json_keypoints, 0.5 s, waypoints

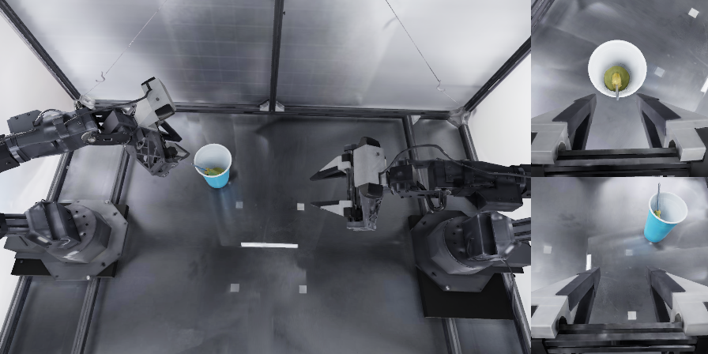R 50 -81 275, 10 81 -58, 99 -1 16, 43. L 162 203 233, 31 -49 -81, -85 -53 0, 39. Camera -185 23 839, 42 -1 -91, 3 -100 2
{"right": {"points": [38.0, -177.8, 344.1, 18.3, -80.4, 269.8, 80.9, -80.7, 279.7]}, "left": {"points": [124.8, 262.0, 330.4, 136.8, 187.4, 232.6, 187.0, 218.5, 232.9]}}

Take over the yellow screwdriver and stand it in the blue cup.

{"right": {"points": [37.9, -177.9, 344.2, 17.7, -80.4, 269.9, 81.4, -80.8, 280.0]}, "left": {"points": [123.9, 261.5, 334.7, 135.7, 185.6, 237.6, 187.0, 217.3, 237.8]}}
